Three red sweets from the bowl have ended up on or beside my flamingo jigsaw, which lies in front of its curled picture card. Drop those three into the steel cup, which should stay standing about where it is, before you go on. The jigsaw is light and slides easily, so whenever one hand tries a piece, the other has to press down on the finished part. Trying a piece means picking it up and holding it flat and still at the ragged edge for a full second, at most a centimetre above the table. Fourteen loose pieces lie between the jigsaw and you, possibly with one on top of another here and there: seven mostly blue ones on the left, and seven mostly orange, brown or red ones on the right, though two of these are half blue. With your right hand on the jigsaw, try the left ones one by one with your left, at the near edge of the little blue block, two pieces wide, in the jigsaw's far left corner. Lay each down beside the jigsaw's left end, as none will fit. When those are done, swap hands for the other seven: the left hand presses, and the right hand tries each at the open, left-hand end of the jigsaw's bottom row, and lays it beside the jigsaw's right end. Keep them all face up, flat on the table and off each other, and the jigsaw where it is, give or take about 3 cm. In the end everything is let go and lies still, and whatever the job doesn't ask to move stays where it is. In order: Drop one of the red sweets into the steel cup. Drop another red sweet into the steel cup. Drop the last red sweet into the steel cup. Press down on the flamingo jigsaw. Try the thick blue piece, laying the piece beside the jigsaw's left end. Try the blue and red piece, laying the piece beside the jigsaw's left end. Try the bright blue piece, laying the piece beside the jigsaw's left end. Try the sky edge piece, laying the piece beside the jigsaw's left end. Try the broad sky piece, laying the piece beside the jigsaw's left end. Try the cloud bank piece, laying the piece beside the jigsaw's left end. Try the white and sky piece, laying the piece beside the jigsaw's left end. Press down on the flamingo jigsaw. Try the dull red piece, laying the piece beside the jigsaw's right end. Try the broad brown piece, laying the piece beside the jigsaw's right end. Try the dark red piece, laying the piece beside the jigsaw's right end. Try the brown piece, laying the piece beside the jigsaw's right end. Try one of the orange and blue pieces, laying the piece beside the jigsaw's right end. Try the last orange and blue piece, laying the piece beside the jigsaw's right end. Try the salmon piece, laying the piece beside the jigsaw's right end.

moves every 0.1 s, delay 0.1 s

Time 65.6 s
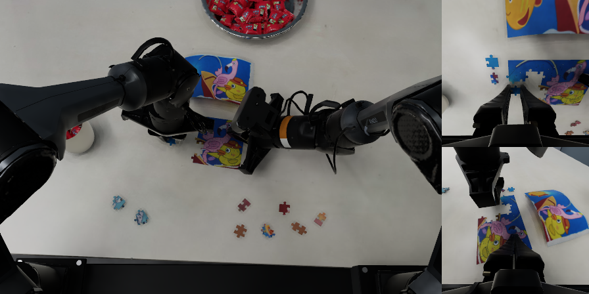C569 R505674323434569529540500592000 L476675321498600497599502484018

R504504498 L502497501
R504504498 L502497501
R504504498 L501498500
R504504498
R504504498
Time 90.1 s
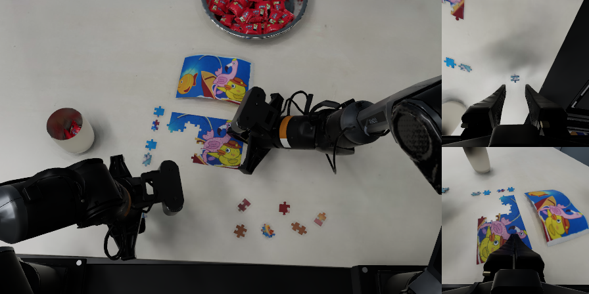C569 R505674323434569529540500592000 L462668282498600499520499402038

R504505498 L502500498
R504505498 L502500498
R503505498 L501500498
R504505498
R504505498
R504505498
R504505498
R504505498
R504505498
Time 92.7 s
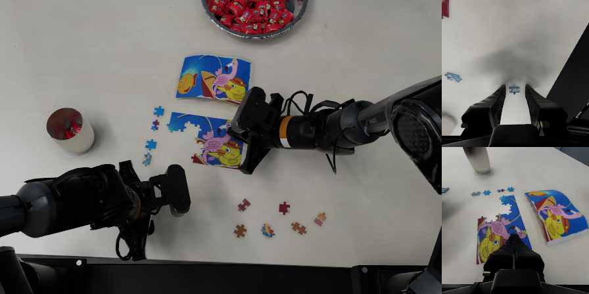C569 R505674323434569529540500592000 L464675282499600498522498402038

R504505498 L499502501
R504505498 L499502501
R504505498 L499502501
R504505498 L498502501
R504505498 L498502501
R503505498 L498502501
R503505498 L499502501500500501462
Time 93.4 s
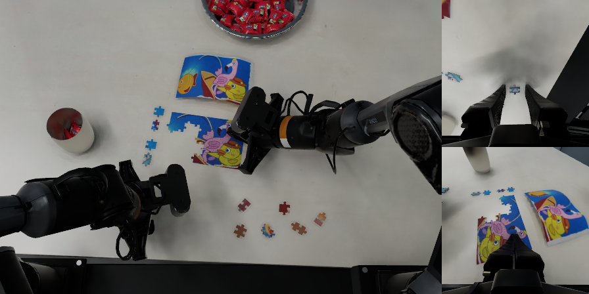C569 R505674323434569529540500592000 L464675282499600498522498403038

R504505498 L499502501500500501462
R504505498 L498497500500500501477
R504505498 L498494499500499501482
R504505498 L498485499499498501482
R504505498 L499475501499498501482
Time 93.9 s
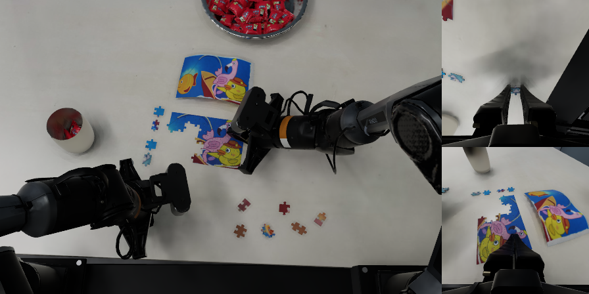C569 R505674323434569529540500592000 L464675283499600499521499402018

R504505498 L503473510500491501490
R503505498 L507476519500483500490
R504505498 L512484537500467500490
R504505498 L515491551499455500490
R504505498 L518495563499444500490
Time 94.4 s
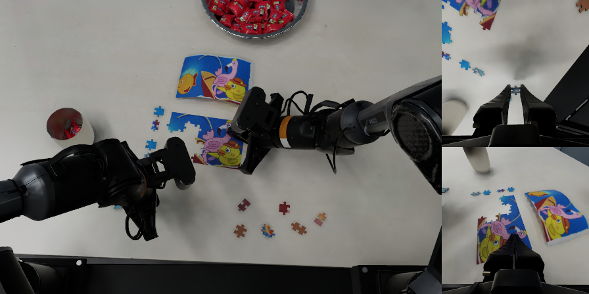C569 R505674323434569529540500592000 L468668293499600500549500413018

R504505498 L519496569499439500490
R504505498 L518496565499441500490
R504505498 L516497559499446500490
R504505498 L511500541498459500490
R504505498 L507502527498471500490
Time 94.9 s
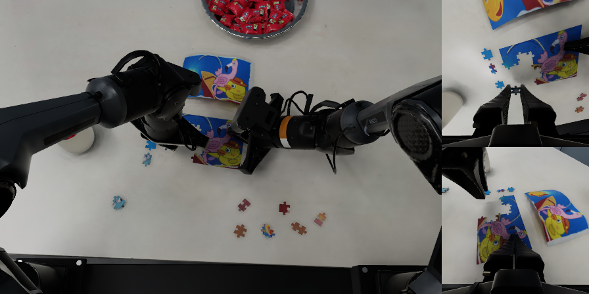C569 R505674323434569529540500592000 L476669318500600500594500465019

R504505498 L503508512498484500490
R504505498 L501513505499491500490
R504505498 L500511502499496500490
R504505498 L500507501
R504505498 L500503501
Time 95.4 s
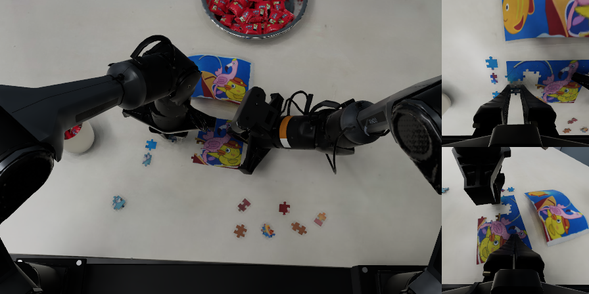C569 R505674323434569529540500592000 L477674322498600498599501483019

R504505498
R504505498
R504505498 L499498500
R504505498 L499498500
R504505498 L499498500
R504505498 L500498500
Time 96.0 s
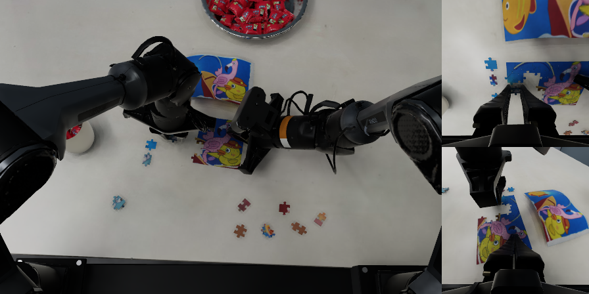C569 R505674323434569529540500592000 L477675322499600498599501484019

R504505498 L500498500
R503505498
R504505498
R504505498 L501498501
R504505498
R504505498
R504505498
R503505498
R504505498
R504505498
R504505498
R504505498
R504505498
R504505498
R504505498
R504505498
R503505498 L500498499
R504505498 L500497499
R504505498 L494492503
R504505498 L488488506
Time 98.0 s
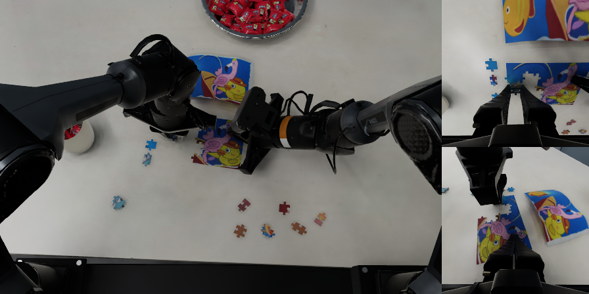C569 R505674323434569529540500592000 L477674323500600498599500484019

R504505498 L473488516
R504505498 L461490525
R504505498 L457498528
R503505498 L458503527
R504505498 L471511517
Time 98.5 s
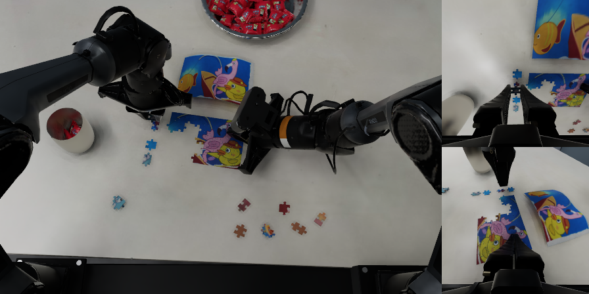C569 R505674323434569529540500592000 L464670333500600499599499487019

R504505498 L483518510
R503505498 L493519503
R504505498 L498516501
R504505498 L499512499
R504505498 L498509498
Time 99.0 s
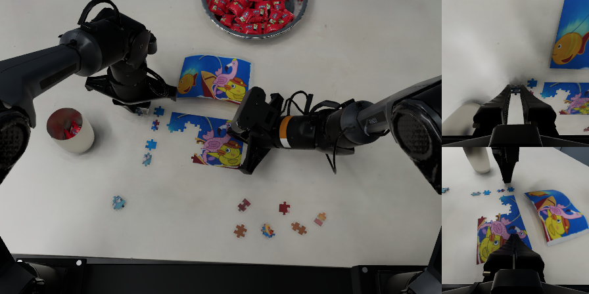C569 R505674323434569529540500592000 L460673336500600498599499487019

R504505498 L498508497
R504505498 L498508497
R504505498 L498508497
R504505498 L498508497
R504505498 L498506497
R504505498 L499504498
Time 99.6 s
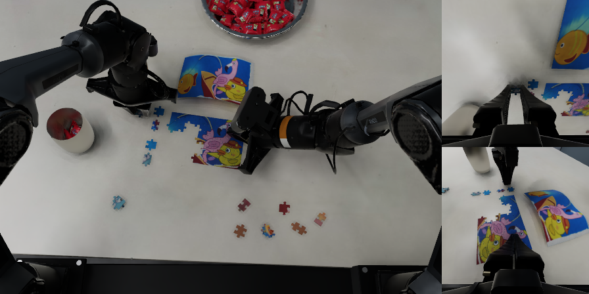C569 R505674323434569529540500592000 L460674335500600497599499486019

R504505498
R504505498
R504505498
R503505498
R504505498
R504505498 L499500500500500500514
R504505498 L500499500500500500508
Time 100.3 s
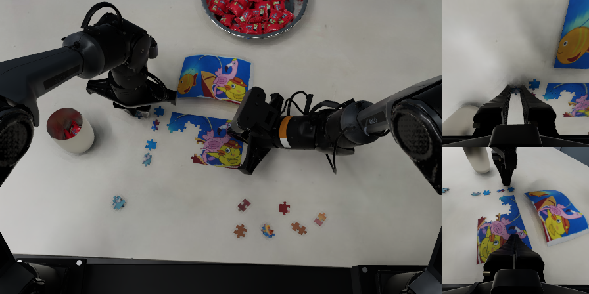C569 R505674323434569529540500592000 L459675335500600497599500485020

R504505498 L500499500500500500505
R504505498
R504505498
R504505498
R503505498 L500496500
R504505498 L500493500
R504505498 L500483498500501500500
R504505498 L500473496501502500500
R504505498 L498472480501509500500
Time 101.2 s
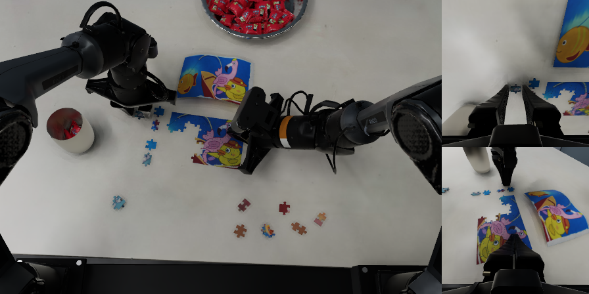C569 R505674323434569529540500592000 L459674335500600497599500485027

R504505498 L496477465500516499500
R504505498 L494488439499528500510
R504505498 L492495422499536500510
R504505498 L493498416501540499509
R504505498 L494498417502541499500
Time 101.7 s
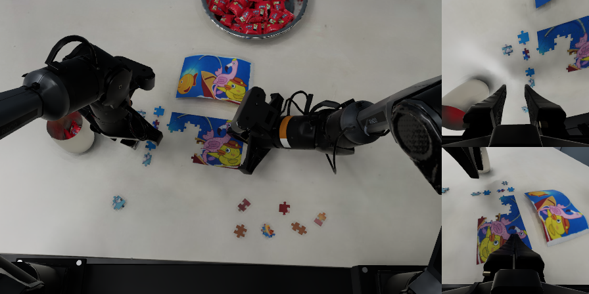C569 R505674323434569529540500592000 L456667313499600496589499454036

R504505498 L495499434502534499500
R504505498 L496500449501527499500
R504505498 L499503471501516499500
R504505498 L501506486501509499500
R504505498 L503505496501504498500
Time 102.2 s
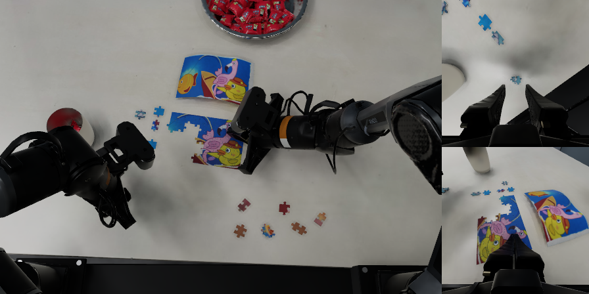C569 R505674323434569529540500592000 L452667289498600496563499423039

R504505498 L503503500
R504505498 L502502500
R504505498
R504505498
R504505498
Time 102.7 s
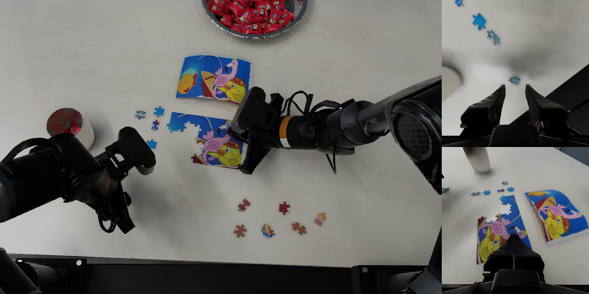C569 R505674323434569529540500592000 L453668288499600497561499421039

R503505498
R504505498
R504505498
R504505498
R504505498
R504505498
R504505498
R504505498
R504505498
R504505498 L501499500500498500500
R504505498 L501500500500495500500
R503505498 L501500501500488500488
R503505498 L501500502500481501488
R504505498 L501502503500480501489
